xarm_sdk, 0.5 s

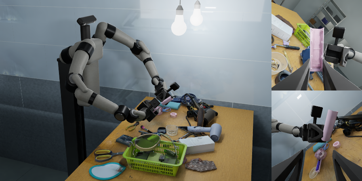R 478 -158 167, 23 97 8, 76 -12 -64, 51. L 513 -76 162, 29 -96 -2, -67 -22 71, 22. Camera 910 -1656 823, -32 88 -34, 94 34 0
right.set_servo_cartesian([477.8, -158.1, 167.4, -82.6, -49.8, -18.9])
right.set_gripper_position(485)
left.set_servo_cartesian([512.6, -75.8, 161.8, 91.7, -44.9, 15.6])
left.set_gripper_position(204)

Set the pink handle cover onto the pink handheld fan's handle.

right.set_servo_cartesian([510.2, -140.2, 179.8, -65.9, -40.4, -36.6])
right.set_gripper_position(430)
left.set_servo_cartesian([514.2, -76.8, 175.4, 74.9, -42.3, 25.4])
left.set_gripper_position(106)
